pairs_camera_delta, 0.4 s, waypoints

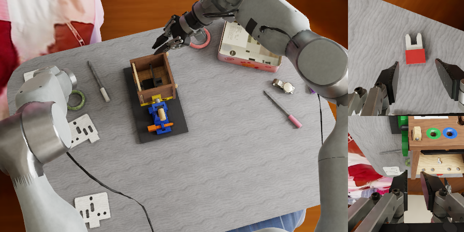R -52 -190 1172, -69 41 59, 26 91 -33, 19. L -398 101 1215, -31 57 76, -68 -70 24, 46. Camera 1254, 0 -33 -95

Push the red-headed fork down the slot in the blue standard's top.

R: position x=+0 y=+0 z=+0 rotation rx=+0.1 ry=+0.0 rz=+0.2 grip=-1 | L: position x=-9 y=+18 z=+26 rotation rx=-0.8 ry=-0.9 rz=-0.6 grip=+1
